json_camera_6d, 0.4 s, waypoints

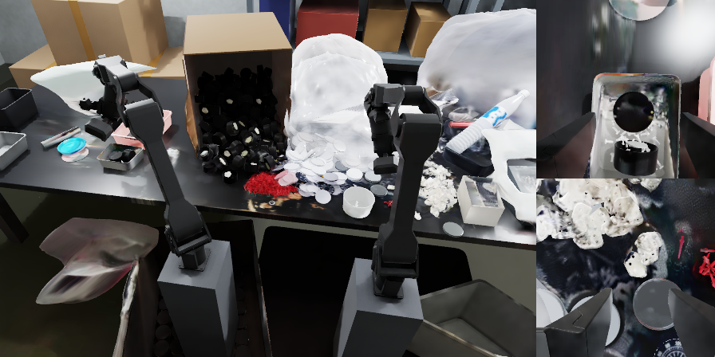R 350 -24 1019, 31 77 56, -23 64 -74, 36. L -492 -140 1081, -42 63 66, 18 -65 74, 53. Camera 714, 0 -76 -65
{"right": {"position": [0.350, -0.024, 1.019], "rotation": [0.921, -0.103, -0.376, -0.230, 0.635, -0.737], "gripper": 0.036}, "left": {"position": [-0.492, -0.140, 1.081], "rotation": [-0.890, -0.428, -0.155, 0.185, -0.650, 0.737], "gripper": 0.053}}

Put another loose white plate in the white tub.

{"right": {"position": [0.371, 0.018, 1.053], "rotation": [0.938, 0.022, -0.345, -0.280, 0.636, -0.720], "gripper": 0.036}, "left": {"position": [-0.492, -0.141, 1.081], "rotation": [-0.890, -0.427, -0.157, 0.183, -0.652, 0.736], "gripper": 0.055}}
